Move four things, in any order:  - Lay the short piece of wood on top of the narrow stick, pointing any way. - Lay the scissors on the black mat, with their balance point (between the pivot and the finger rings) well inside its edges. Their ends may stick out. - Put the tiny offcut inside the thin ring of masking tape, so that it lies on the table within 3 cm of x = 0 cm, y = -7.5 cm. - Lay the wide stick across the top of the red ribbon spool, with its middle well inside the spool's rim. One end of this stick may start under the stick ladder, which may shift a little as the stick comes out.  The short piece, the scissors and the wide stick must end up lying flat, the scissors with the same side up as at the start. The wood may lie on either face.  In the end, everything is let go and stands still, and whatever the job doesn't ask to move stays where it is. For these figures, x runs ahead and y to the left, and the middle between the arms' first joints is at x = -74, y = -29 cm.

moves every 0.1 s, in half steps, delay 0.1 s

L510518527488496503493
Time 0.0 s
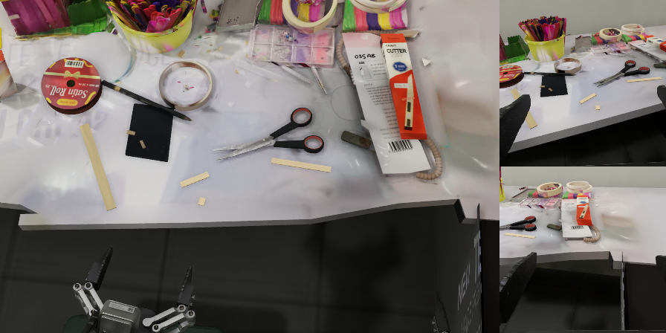C567 R574742313494530595600503506101e581713150 L473737323523529593597498476101e422711173

L520536553476492504493
L534540578460484505466
L537552589442478508469
L546544599436478505460e398514843
L538568597425480514467e415466882
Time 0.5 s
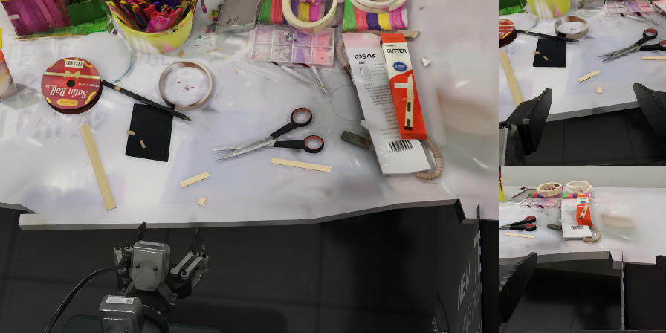C567 R574742313494530595600503506101e581713150 L478749337512557581599493491064e427724196

L527592592415480519463e464440864
L515602591411480521476e512428832
L496590575429484522488e522428755
L485570559449488520500e522436677
L483528541481494512500e512464583
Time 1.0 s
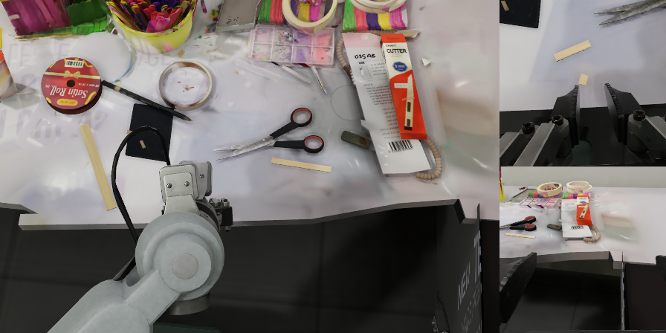C567 R574742313494530595600503506101e581713150 L486767350501590544600496506022e421719249

L491510513
L498504498
hold
hold
L500516496500540500500
L501528492500580500500
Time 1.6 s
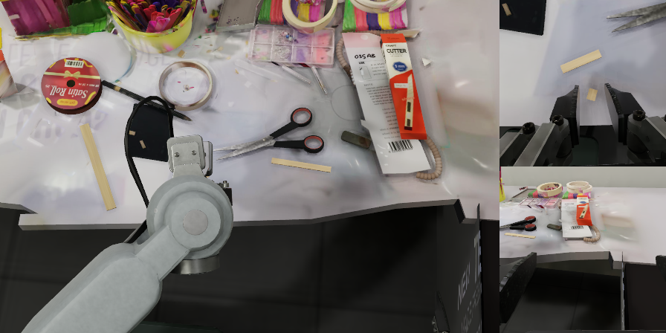C567 R574742313494530595600503506101e581713150 L487770353502592540600498501022e421712259

L471524494501550508500e406364549
L478520496501516508500e470436526
L498518494
L500510498
L500506502e495474516
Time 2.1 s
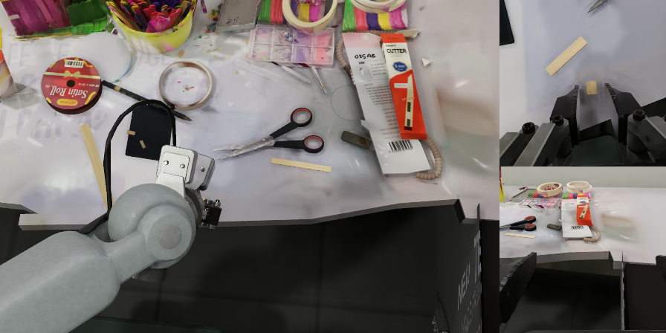C567 R574742313494530595600503506101e581713150 L485776352511592539596500473022e404691267

L500510500e496466522
L496512496
L496514494
L496514494
L493514492e499484508
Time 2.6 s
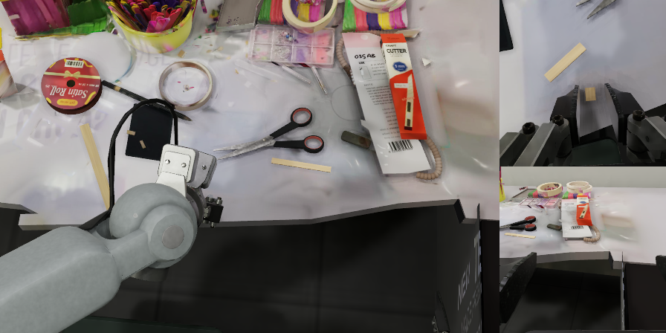C567 R574742313494530595600503506101e581713150 L486776354512591540596499473022e404687270

L493514492e499484508
L493514490
L493514490
L493514490
L493514490
L493514490
L493512490496500502486
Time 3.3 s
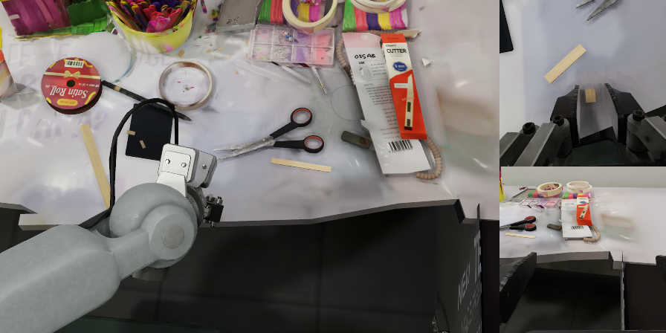C567 R574742313494530595600503506101e581713150 L486776354512591540596499473022e404685271

L493512490496500502486
L497512490496500500491
L501510488e499484508
L501510488e499484508
L501510488
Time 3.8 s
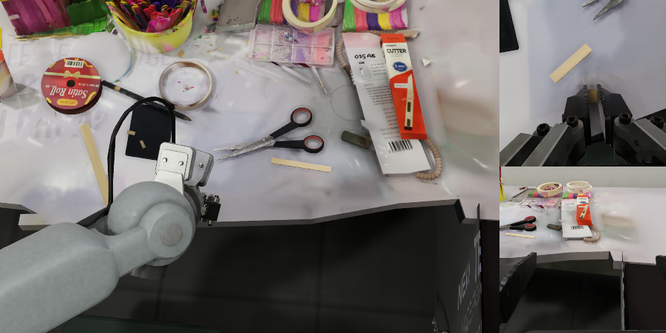C567 R574742313494530595600503506101e581713150 L485776354511591540596500474008e403683272

L501510488
L501510488
L501510488
L501510488
L503494488
L503478488
L499448512500498500500
L495422540502490500500e500452526
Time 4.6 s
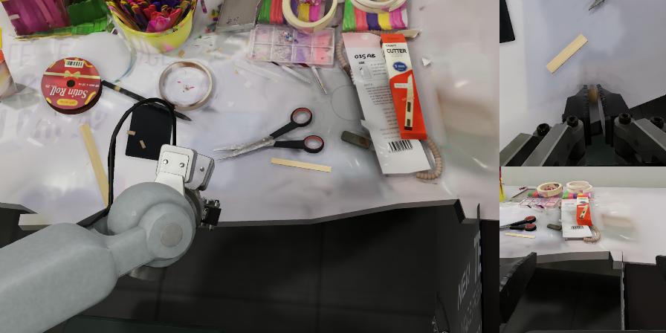C567 R574742313494530595600503506101e581713150 L484773352510592537597500474008e404681274

L492412583504480500500e520450545
L485420612506474502500
L482448628504466500500
L478466636504462500500
L476496634504462500500
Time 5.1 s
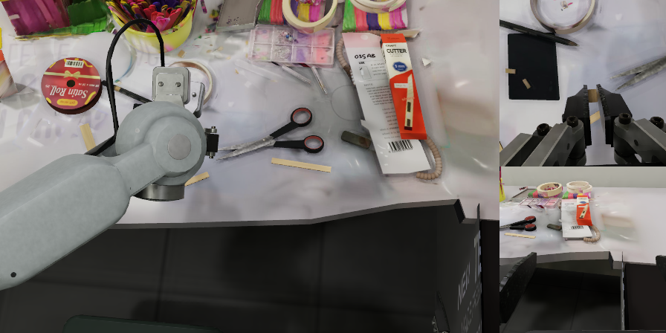C567 R574742313494530595600503506101e581713150 L481759374502592539600500495008e412675283

L476516630504462500500e595498557
L476548606502466500500e598506547
L477566586500472502500
L480570548498482502500
L485560519500488502500
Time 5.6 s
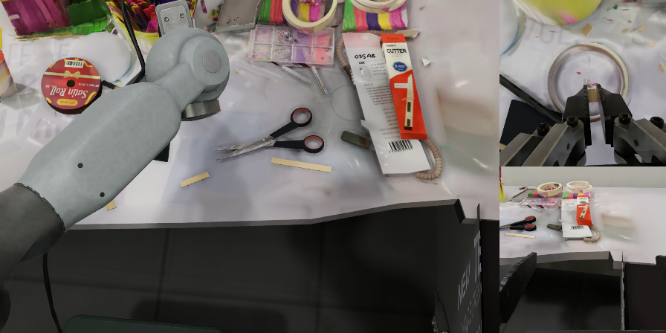C567 R574742313494530595600503506101e581713150 L478769400492591540598499522008e434677295

L489532507500494502500
L498510500
L500496504
L502494504
L502494504
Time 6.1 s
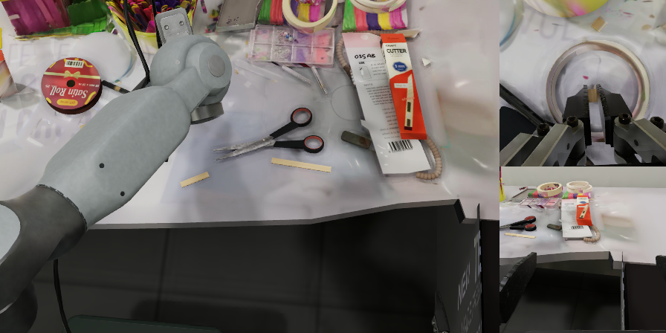C567 R574742313494530595600503506101e581713150 L476775401490591539597500526008e439680295

L504494504
L502496502
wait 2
L500498500500500500513
L500500500500500500513
L502500500500500500509
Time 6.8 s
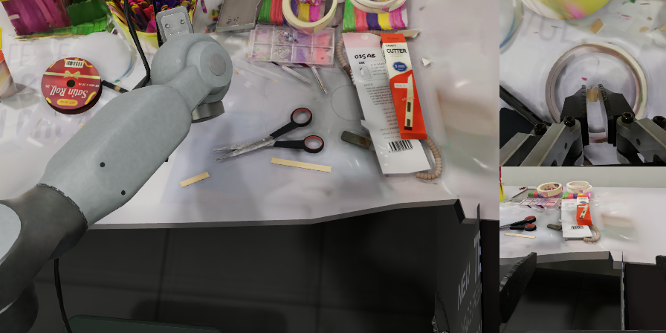C567 R574742313494530595600503506101e581713150 L476775402490591540597500526018e440680295

hold
hold
hold
L500488500
L500476500
L483450485502498498500
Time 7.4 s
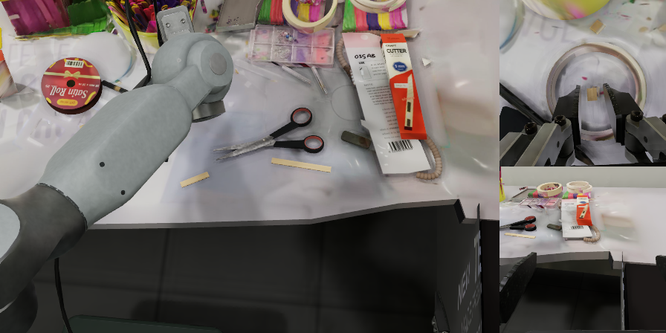C567 R574742313494530595600503506101e581713150 L477774402489591539597500526020e437679295

L465434467
L441438440500496500500
L431450417500494498500
L420476406500494498507
L418496400498494498507
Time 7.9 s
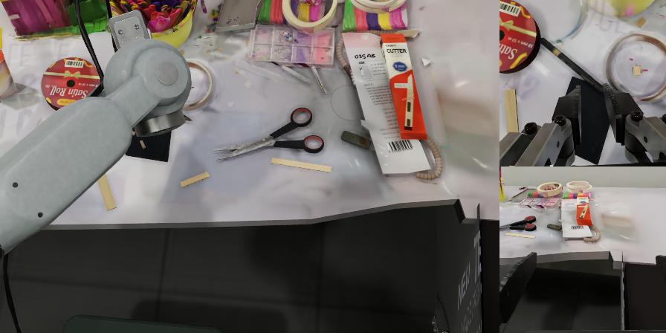C567 R574742313494530595600503506101e581713150 L459760386487591539595500532022e415675285

L426524403498494498506
L429540413500494500500
L455554439
L477558464
L495536482
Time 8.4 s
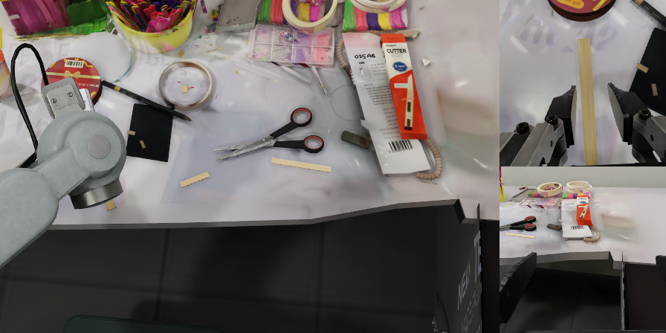C567 R574742313494530595600503506101e581713150 L445768369486591538594499535027e399675272

L493516490
L496504498
L496502498
L496502498
L496502498
L498504498
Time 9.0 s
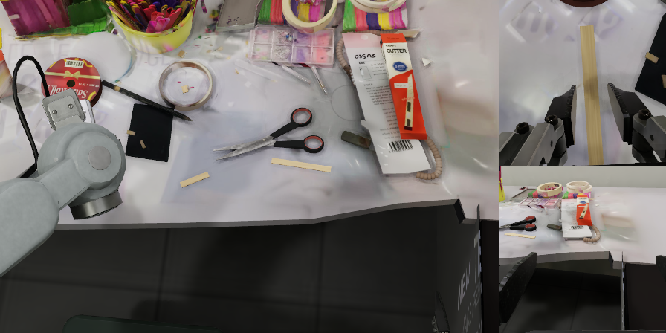C567 R574742313494530595600503506101e581713150 L444770368486591538593500535027e399676271

hold
hold
L500512496
L501524490
L501528488
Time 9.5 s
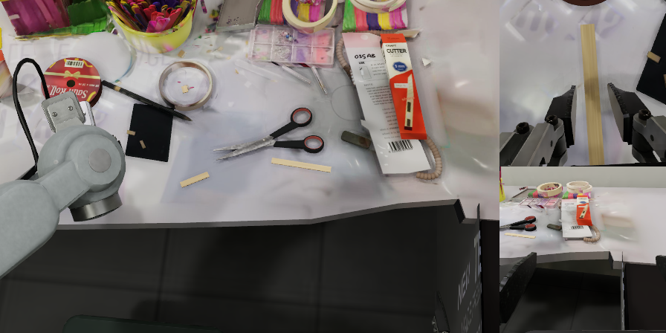C567 R574742313494530595600503506101e581713150 L444771368486591538593500536027e399676271

L503522492
L504514498
L502512500
L502512500
L502510500
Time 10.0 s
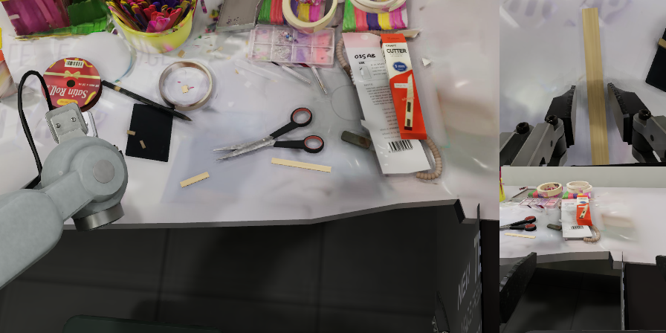C567 R574742313494530595600503506101e581713150 L444776367486591538593500536027e399677271

L502510496498500498482
L502510496498500498482
L501506492498500500488
L503504492
L503506492
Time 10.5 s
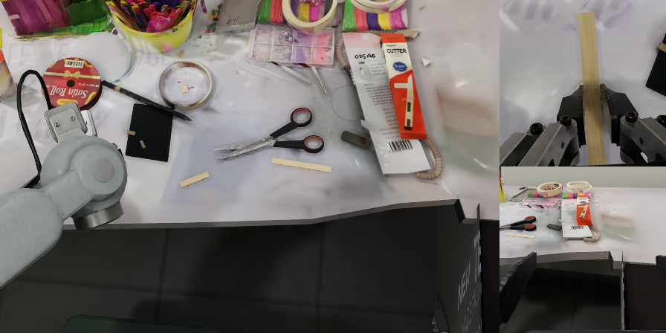C567 R574742313494530595600503506101e581713150 L443776367486591538593499536014e399677271

L504506494
L504506494498502498505
L504506494
L504506494
L504504494
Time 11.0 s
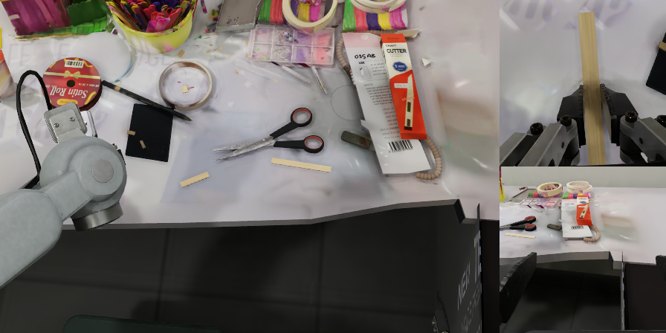C567 R574742313494530595600503506101e581713150 L443776367486591538593499536014e399677271

L502504496
L504488496
L504472496
L497444516500506500500
L491422537502512500500
L478416572504522500500
L469424595504530500500
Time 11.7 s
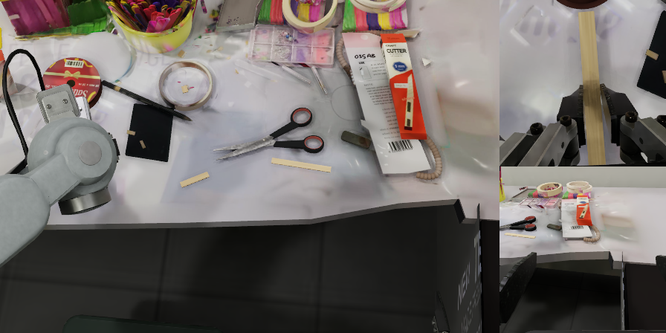C567 R574742313494530595600503506101e581713150 L443766369489592537596500528014e398673271

L453446614506532500500
L451468620504534500500
L448504604500528500500
L443518597502522504500
L449532562503512508500
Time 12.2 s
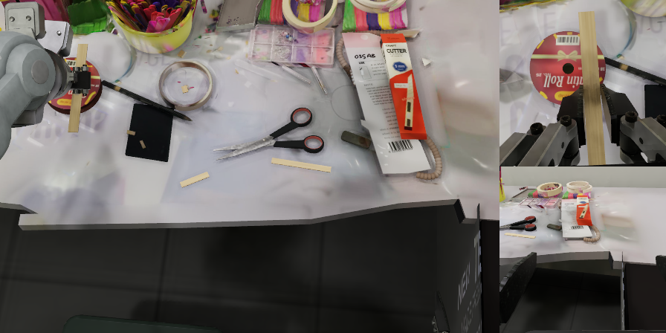C567 R574742313494530595600503506101e581713150 L436761398505591541600498494014e405663281

L464538533500506504500
L487524515e523494518
L489506507e511488509
L492492507
L498492506
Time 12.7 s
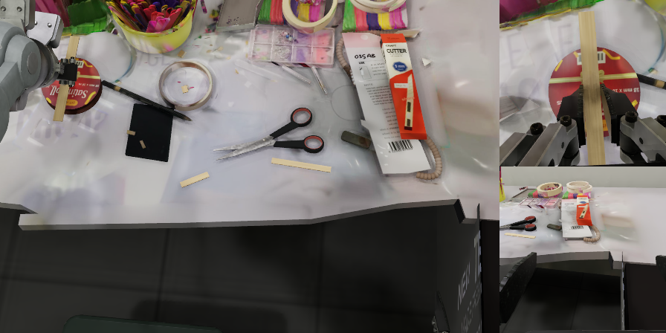C567 R574742313494530595600503506101e581713150 L431767401504592540600499491014e411661287

L500492504
L500492504
L500496504
hold
hold
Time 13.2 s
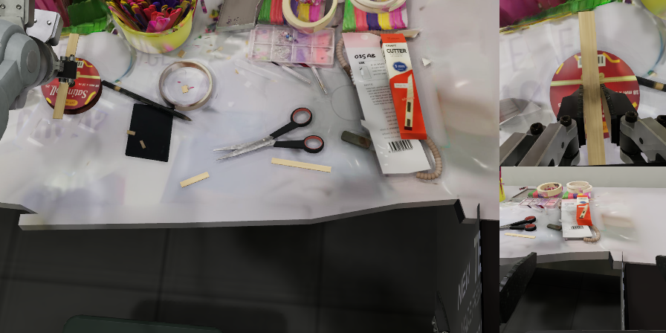C567 R574742313494530595600503506101e581713150 L431766402504591540600500491014e411661287

L502510498
L504520498
L504524496
L504518496
L500510498500500500514e509484509
L498506498500500500513e511476511
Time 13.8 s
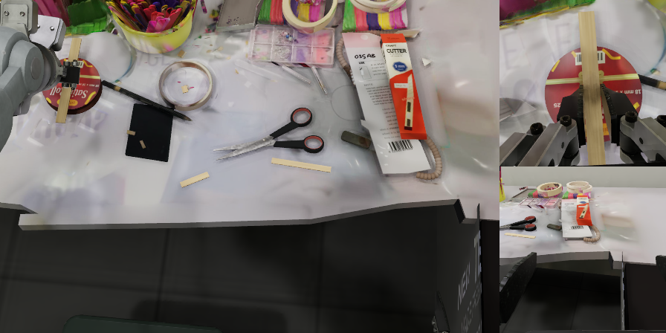C567 R574742313494530595600503506101e581713150 L432769401505591541600499491016e412662288

L494500500500500504509
hold
hold
hold
hold
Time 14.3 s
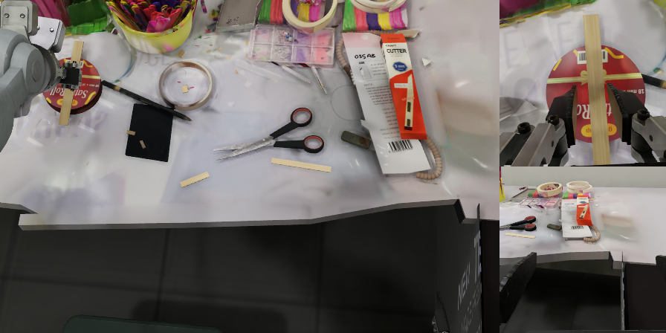C567 R574742313494530595600503506101e581713150 L432770401504591541600500492026e413659289

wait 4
L500488500
L500476500
L535468489498508500500
L571466480498518500500
L614472471496536498500e511456511
L627482462494548500500e523454518
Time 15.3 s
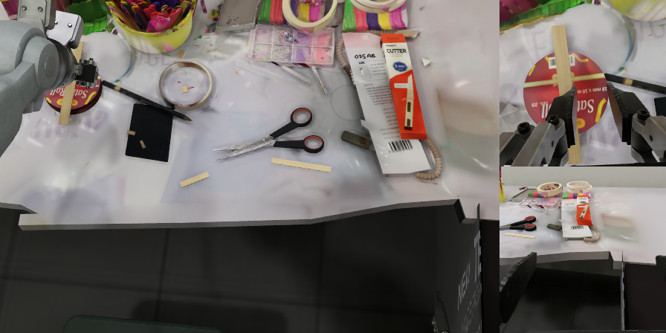C567 R574742313494530595600503506101e581713150 L442764399508592539598499482026e413655289

L627488462494558504506
L631492460494562502506
L627498462494564504508
L628500464496564504505
L626504466496560504506
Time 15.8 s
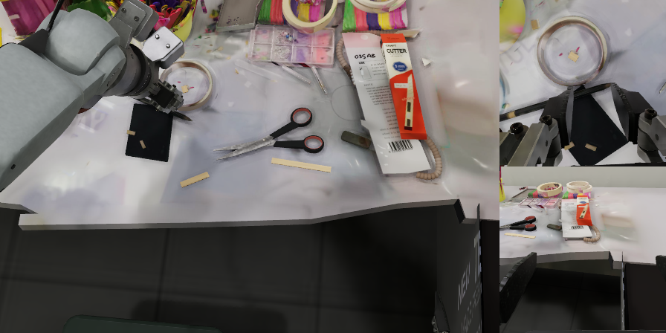C567 R574742313494530595600503506101e581713150 L481761387526594523569499428035e426647296

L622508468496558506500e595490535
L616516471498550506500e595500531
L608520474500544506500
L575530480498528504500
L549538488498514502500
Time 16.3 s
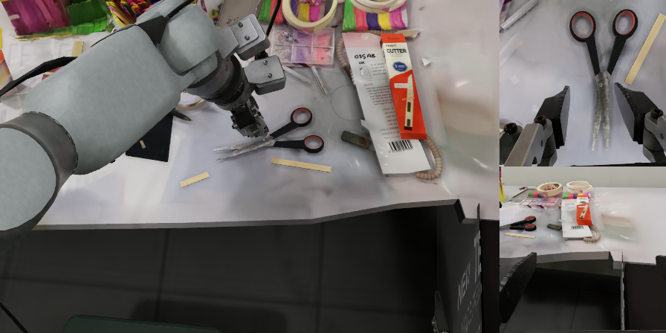C567 R574742313494530595600503506101e581713150 L509765379529595510534499406038e445646303

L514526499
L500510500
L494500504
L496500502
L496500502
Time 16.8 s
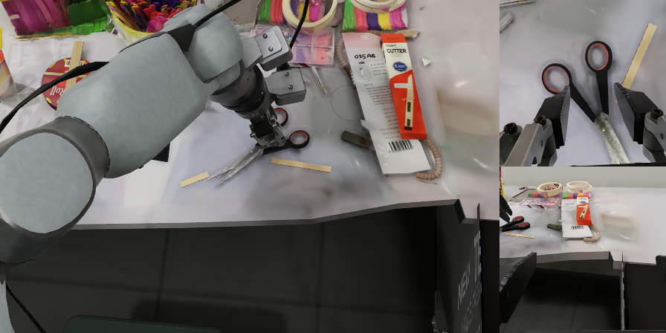C567 R574742313494530595600503506101e581713150 L514769377529595508530498405038e449649303

L496500502
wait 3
L487494491500474500500
L475490482500448500500
L484494469498454498500
L502502468498464498500
L508504477498480498500e490492497
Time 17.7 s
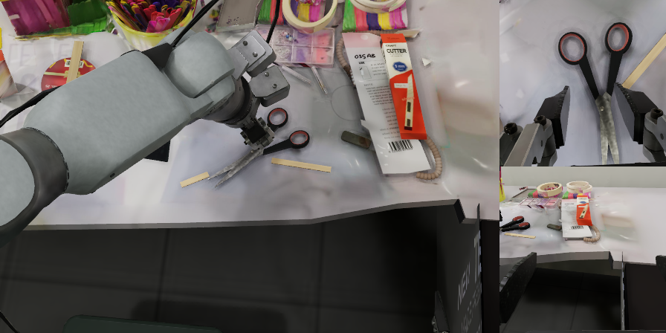C567 R574742313494530595600503506101e581713150 L507768376523595519562501422038e440648302

L509504483e504488502
hold
hold
hold
L504500498
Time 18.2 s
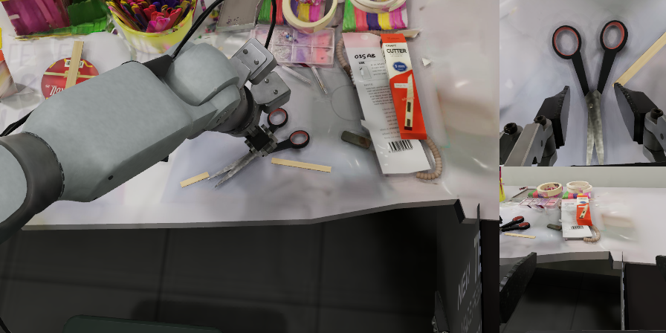C567 R574742313494530595600503506101e581713150 L508768375523595518563499423038e439647301

L504500498
hold
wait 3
L500514500500504500500
L498528500
L494532500500502500500
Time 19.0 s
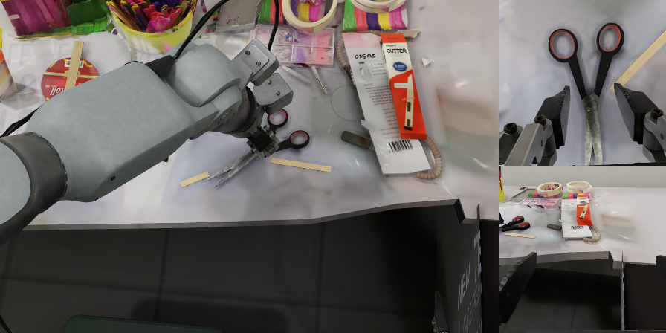C567 R574742313494530595600503506101e581713150 L509770374524595518562499422038e440647302

L494528498e523498506
L496518500e527490506
L492512503
L494504504500502502462
L498502502500502500462
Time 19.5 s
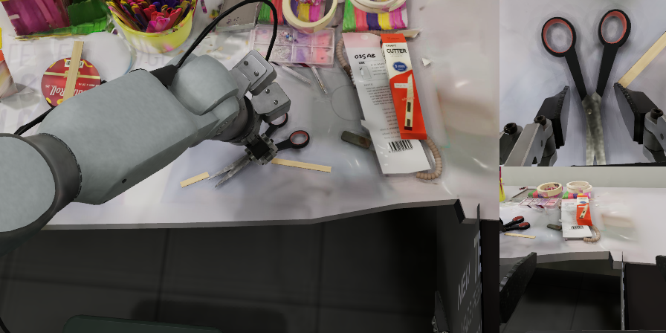C567 R574742313494530595600503506101e581713150 L508775374524595517561499421026e444647302

L498502502500500500475
L496502502500498500482e514488503
L496502500500500500482e514486503
L494502500500502504482
L496502500
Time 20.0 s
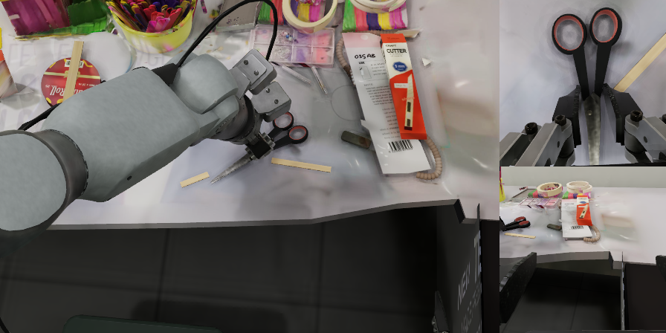C567 R574742313494530595600503506101e581713150 L508775374524595518561499420019e445646303

hold
hold
hold
hold
hold
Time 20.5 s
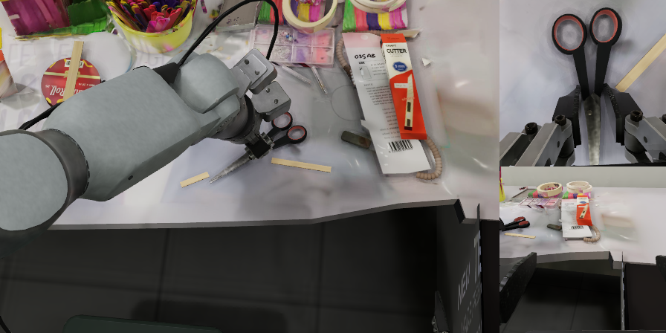C567 R574742313494530595600503506101e581713150 L508775374524595518561499421019e445645303

hold
L498484498
L498468498
L472452506502512500490
L445446510504524500490
L403456516506542502490
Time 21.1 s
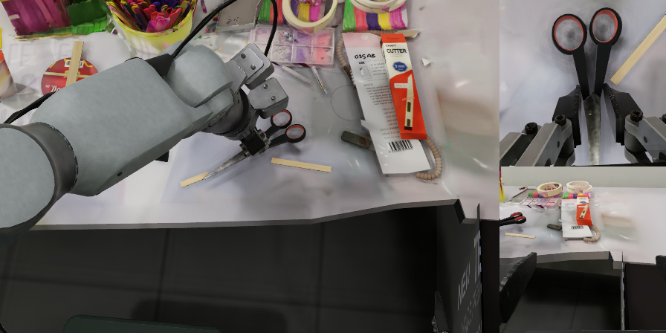C567 R574742313494530595600503506101e581713150 L505769374525595516555499416019e443642302

L383468517506560504490
L365484521508566505490
L365490525510566503490
L375504522508558501490
L383516521508550501490e480566498
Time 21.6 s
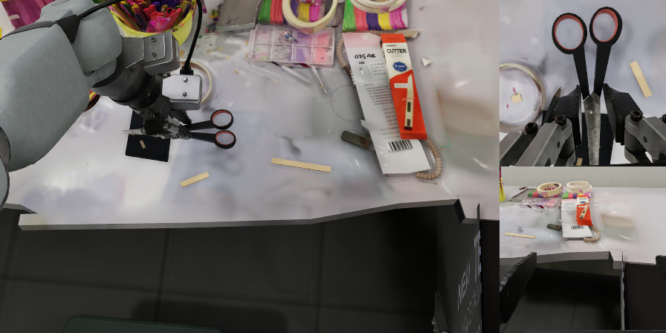C567 R574742313494530595600503506101e581713150 L474764376531595504493506400019e436641300

L415526517506532502490e486566497
L449528516504514500490
L483516509502506498490
L495504508
L502494506
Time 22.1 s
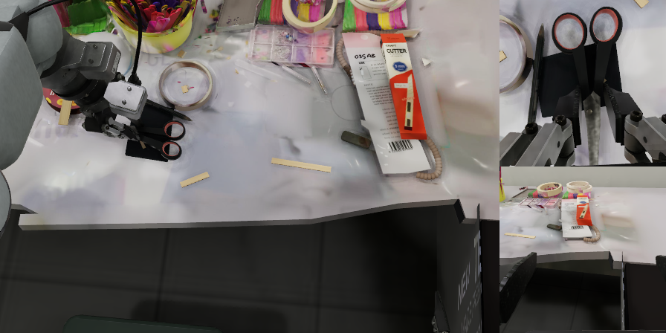C567 R574742313494530595600503506101e581713150 L461770377531595501477508403019e434652300

L506494504
L506494504
L504494504
L502496504
hold
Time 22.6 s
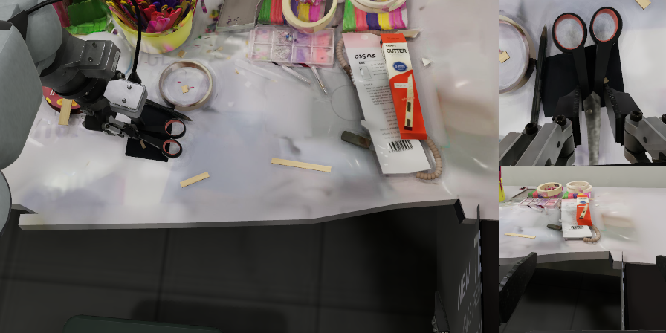C567 R574742313494530595600503506101e581713150 L461769378531595501477509403019e434653300

hold
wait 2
L500512500
L500522500
L500524498
L500516498
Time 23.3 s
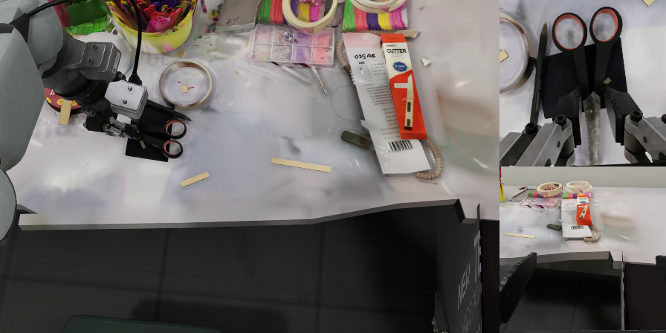C567 R574742313494530595600503506101e581713150 L461771378531595501477509403019e435654300

L500508500500500500515
L502502500500500500515
L502502500500500500513
hold
hold
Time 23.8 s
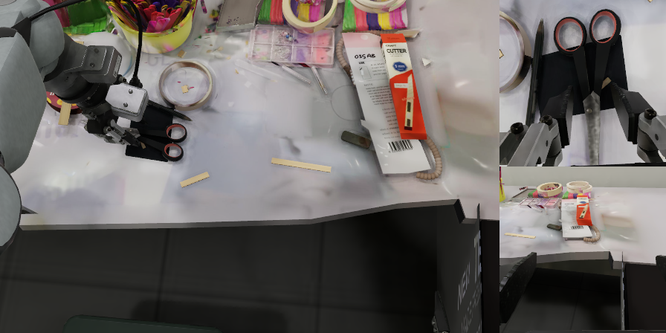C567 R574742313494530595600503506101e581713150 L461773378531595501477509403033e435655300

hold
L500488500
L500476500
L517464485498484498500
L534460467494470498500
L558470441489454493493
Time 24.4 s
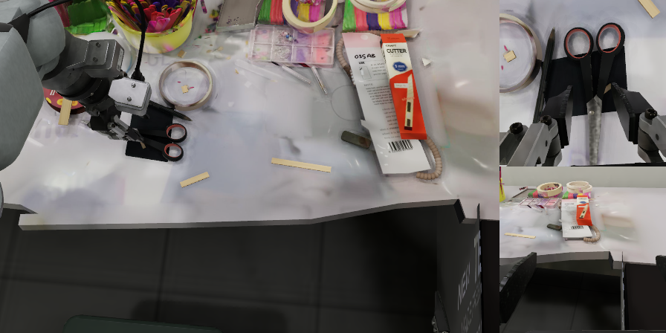C567 R574742313494530595600503506101e581713150 L465767377532595504490508401033e430648298

L573484434489442489493
L572504424489446487490
L573512428491450487494e437500467
L550526446493466490500e454522477
L539532461495482490500
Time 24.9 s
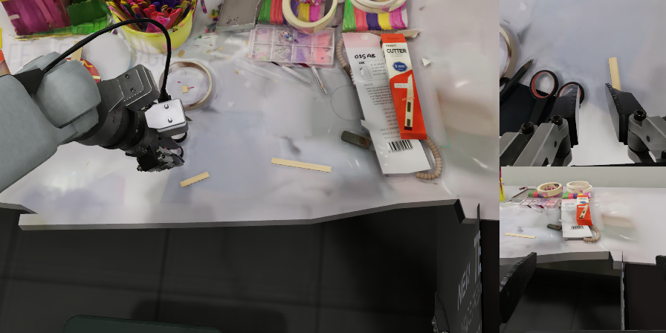C567 R574742313494530595600503506101e581713150 L478767365535592515536502407023e418638292

L519522481498492496500
L503510490
hold
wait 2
L500510496
L499522492500502500500
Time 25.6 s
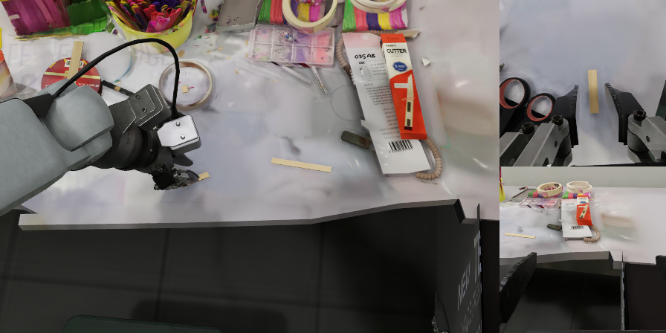C567 R574742313494530595600503506101e581713150 L482771362537592516541499409022e416642291

L501524492
L500522496
L500516498
L500514498
L500510500
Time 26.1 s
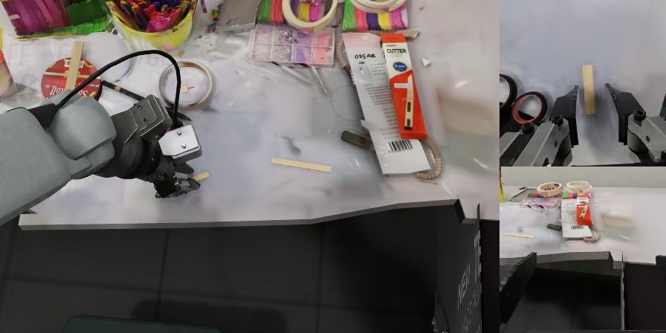C567 R574742313494530595600503506101e581713150 L482775360537592515540499408022e417644292

L500508500
L498508498500500502485
L498508496498500502485
L499508492498502500491
L500506494
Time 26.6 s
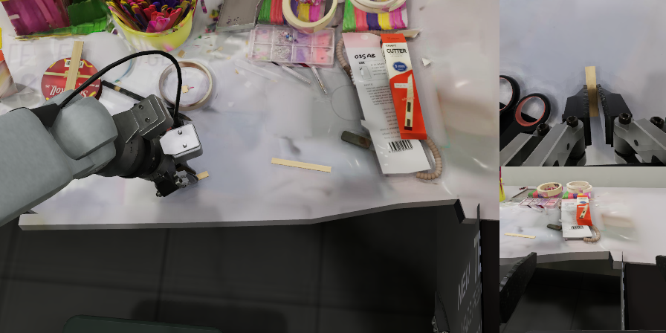C567 R574742313494530595600503506101e581713150 L482776361537592516540500408008e417645292

L498506494
L498506494
L498506494
L498506494
L498506494
L498506494
L498490494
L498474494
L537458505500504500500
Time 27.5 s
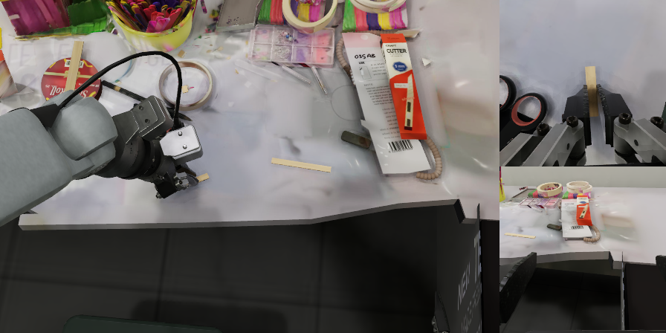C567 R574742313494530595600503506101e581713150 L482775360537592515540499408008e418645293

L574450518502506500500
L620460523502512498500
L639474527502516498500e573520536
L639496527502516498500e583540536
L631512530502512498500
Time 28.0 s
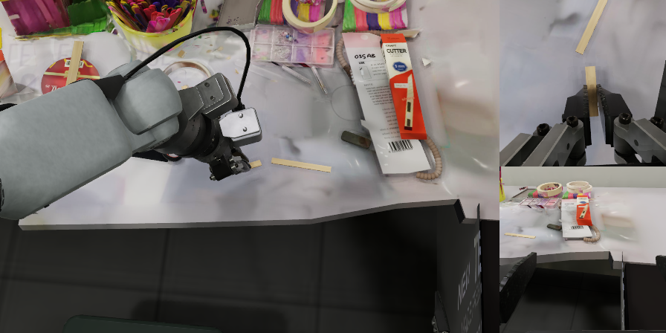C567 R574742313494530595600503506101e581713150 L506768364538592511531499405008e429644298

L588530523500508498500
L554538518500504498500
L515526515
L506506506
L501494508
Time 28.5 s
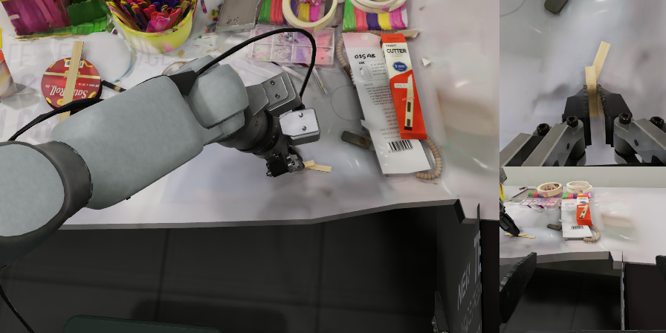C567 R574742313494530595600503506101e581713150 L523775366539592509526498403008e444653302

L500494506
L500494506
L500494506
L500494506
L500496504
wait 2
